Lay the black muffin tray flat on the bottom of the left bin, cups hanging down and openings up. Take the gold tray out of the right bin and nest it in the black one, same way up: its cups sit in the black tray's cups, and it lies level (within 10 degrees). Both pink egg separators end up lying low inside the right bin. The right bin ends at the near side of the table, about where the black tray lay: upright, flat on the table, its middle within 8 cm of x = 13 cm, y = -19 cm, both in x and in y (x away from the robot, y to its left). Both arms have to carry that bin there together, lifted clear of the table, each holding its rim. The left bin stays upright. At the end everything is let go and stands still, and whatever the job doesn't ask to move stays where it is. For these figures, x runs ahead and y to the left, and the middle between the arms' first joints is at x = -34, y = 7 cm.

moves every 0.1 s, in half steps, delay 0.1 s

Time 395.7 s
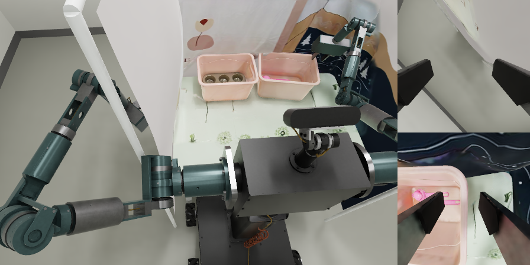C560 R663748503494596529599510488048e652707404 L443691371498596529575520438080e413623272

R500548496e499524490
R500510498
hold
hold
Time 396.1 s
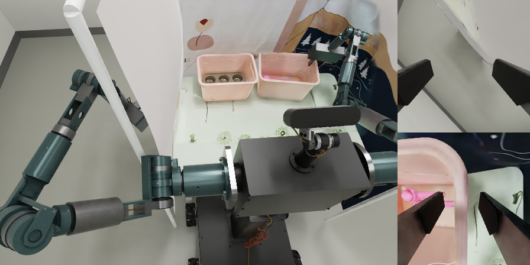C560 R663754502494596528599510488048e652711402 L443691371498596529575520438080e413623272

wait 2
R500500500500500500460
R500500500500500500460
R500500500500500500474
R500500500500500500487
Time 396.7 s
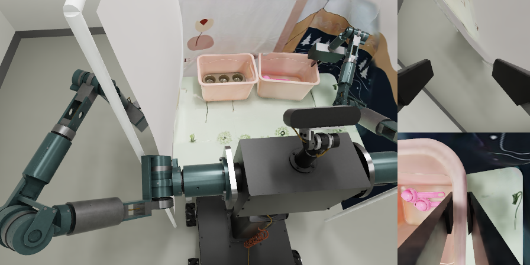C560 R663754502494596528599510488013e652711402 L443691371498596529575520438080e413623272

R500500500500500500487
R502500500500500500487
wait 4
R495500492500492500490e498508496
R484500473500472500490e495526488
R475502458500460500490e495536482
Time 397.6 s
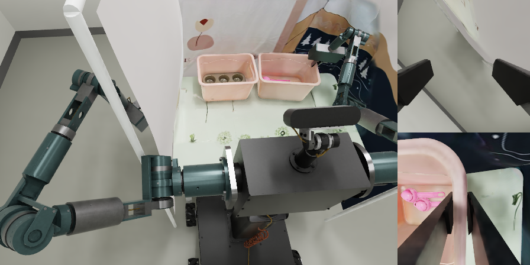C560 R661754500491596528600510498013e652713401 L443691371498596529575520438080e413623272

R480504465500468500490e495530484
R491502485500486500490e499514492
hold
hold
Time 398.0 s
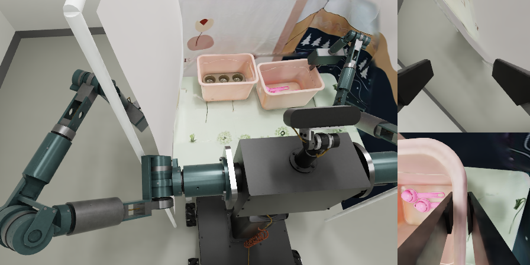C560 R659754496487596526599510512013e651717399 L443691371498596529575520438080e413623271

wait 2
L490494501e498504496
L465480508506498502500e495516486
L429462513512494503500e490532471
L393446509516490503500e485548461
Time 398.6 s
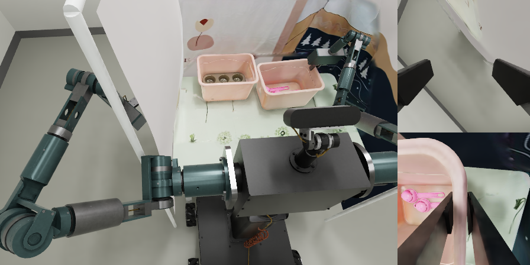C560 R659754496487596526599510512013e651717399 L435686373496594533576524440080e411627268

L362438501518488503500e481562455
L333440483518484503500e477578452
L312454457518480501500e475592454
L302478433514480497500e475602458
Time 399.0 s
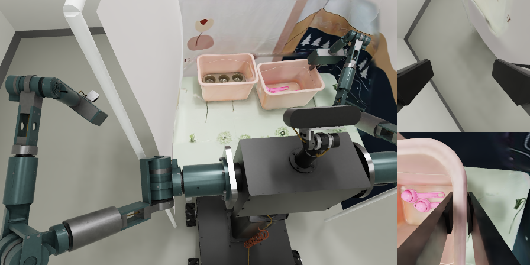C560 R659754495487596526599510512013e651717399 L400674369489589543581534452080e407643260

L300504410509480493500e474610470
L313542395505482486500e473614484
L331574388503482480500e474616494
L359606388498486476500e475612510
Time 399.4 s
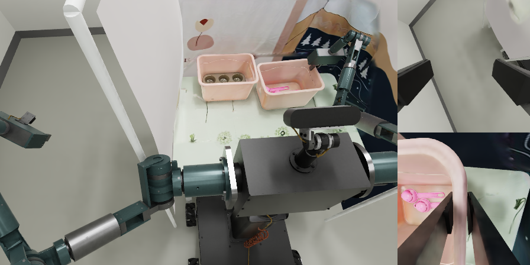C560 R659754495487596526599510512013e651717399 L358683346490589544590527465080e401666256

L393628397494492472500e474606522
L424638411494498468500e478596533
L453636427494502466500e479586539
L478630444494504468500e481576545
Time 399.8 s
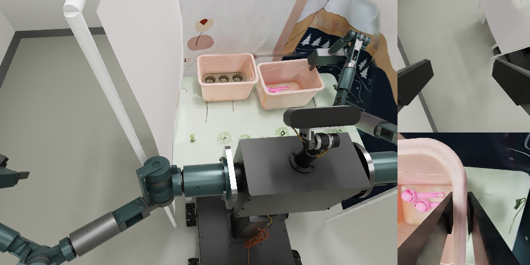C560 R659754495487596526599510512013e651717399 L340712325511592538594503466080e397686261

L496610464496506470500e485562543
L508592474498508472500e485548543
L511570485499508478500e489536537
L511548491499504484500e492524528
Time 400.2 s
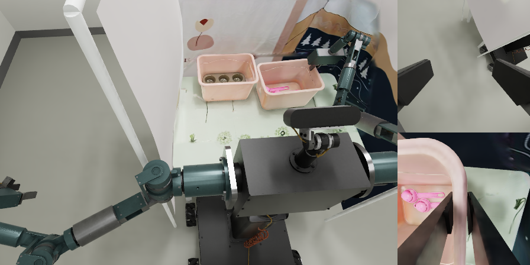C560 R659754495487596526599510512013e651717399 L341733318532589534591483461080e394697269

L508526497499502490500e495512518
L502508500e497504508
hold
hold
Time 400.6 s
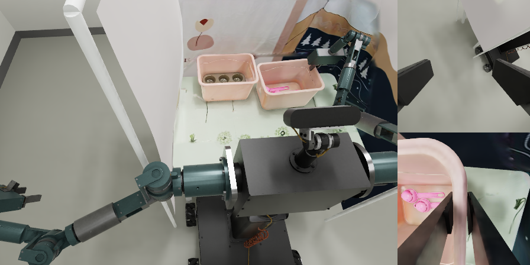C560 R659754495487596526599510512013e651717399 L342736317536587533589479461080e393700272

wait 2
L496502494e500500500
L490508475500496500500e502502496
L481516449500490498500e505504492
L479526422502486498500e507506488
